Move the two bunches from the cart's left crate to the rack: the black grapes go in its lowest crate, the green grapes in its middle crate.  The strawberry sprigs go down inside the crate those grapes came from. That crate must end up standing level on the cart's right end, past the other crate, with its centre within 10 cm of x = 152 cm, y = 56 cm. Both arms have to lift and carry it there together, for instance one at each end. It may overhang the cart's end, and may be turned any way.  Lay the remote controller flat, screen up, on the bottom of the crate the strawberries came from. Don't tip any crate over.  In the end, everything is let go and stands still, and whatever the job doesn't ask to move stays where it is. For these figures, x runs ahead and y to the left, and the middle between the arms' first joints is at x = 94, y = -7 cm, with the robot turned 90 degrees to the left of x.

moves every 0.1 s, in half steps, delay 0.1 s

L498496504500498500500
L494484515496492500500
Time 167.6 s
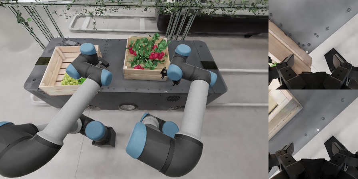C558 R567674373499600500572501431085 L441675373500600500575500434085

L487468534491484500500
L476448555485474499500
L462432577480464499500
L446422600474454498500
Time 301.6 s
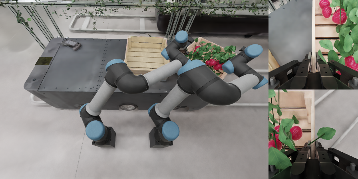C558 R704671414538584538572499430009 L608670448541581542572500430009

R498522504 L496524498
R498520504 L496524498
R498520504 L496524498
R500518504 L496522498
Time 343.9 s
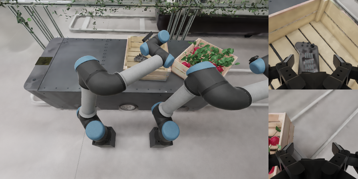C558 R726650393538584539572500430085 L526666453471580552566478571085

hold
hold
hold
hold
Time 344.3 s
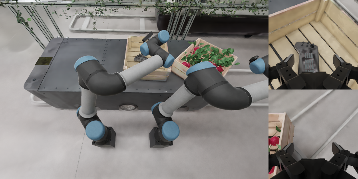C558 R726650393538584539572500430085 L526666453471580552566477571085

hold
hold
hold
hold
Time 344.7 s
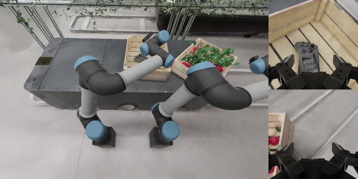C558 R726650393538584539572500430085 L526667453471580552566477571085

hold
hold
hold
hold
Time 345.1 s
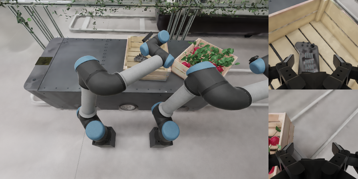C558 R726650393538584539572500430085 L526667453471580552566477571085

done
